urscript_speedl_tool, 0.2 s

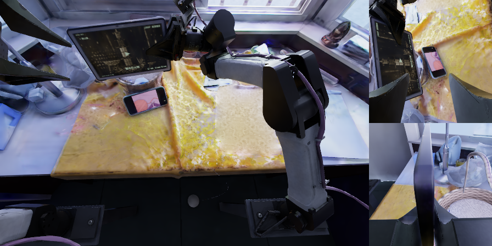R -94 307 391, -97 -18 -16, -18 11 98, 10. L -210 196 220, 83 51 22, -4 44 -90, 59. Camera 549, 2 89 45, 100 -2 0

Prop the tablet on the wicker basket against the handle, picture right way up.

speedl(in_tool([0.001, 0.027, 0.007, 0.01, 0.03, 0.11]), a=5) # right
rq_move(255) # right
speedl(in_tool([0.000, -0.002, 0.000, 0.00, 0.00, 0.00]), a=5) # left
rq_move(78) # left
